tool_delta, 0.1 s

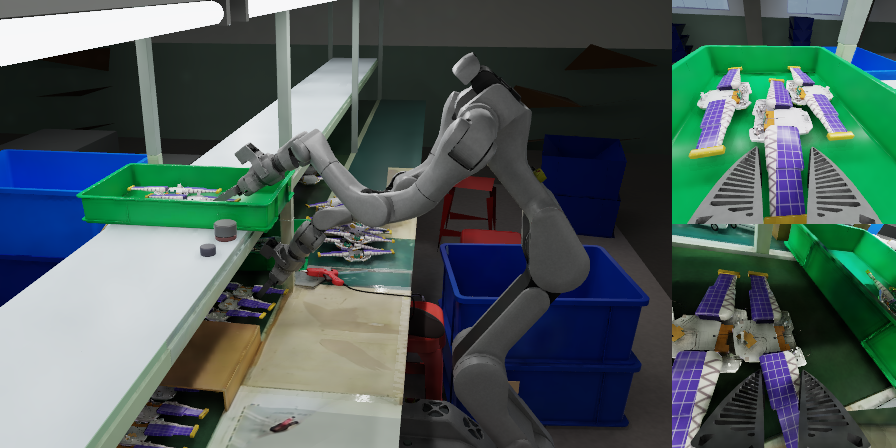R -245 993 2067, -48 76 44, 42 -23 88, 49. L -357 623 1912, -79 55 26, 29 -3 96, 65. Camera 1013, 0 34 94, 100 0 0

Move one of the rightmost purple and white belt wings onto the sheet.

R500500500500500500457 L500499500500500500502
